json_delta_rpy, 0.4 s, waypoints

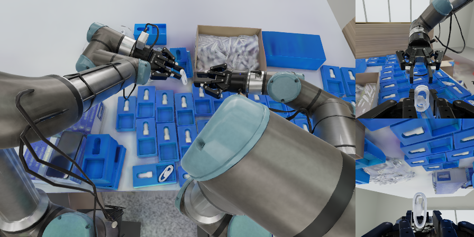R 487 -126 226, 30 91 -30, -95 31 1, 36. L 512 -57 231, -29 -90 -31, -95 31 -1, 27. Camera 24 -38 849, 44 -2 -90, -1 -100 1

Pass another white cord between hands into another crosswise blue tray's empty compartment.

{"right": {"position": {"x": -0.1, "y": 0.1, "z": -0.2}}, "left": {"position": {"x": -1.5, "y": -4.0, "z": -2.6}, "rotation": {"roll": -0.2, "pitch": 0.2, "yaw": -0.2}, "grip": 0.00}}
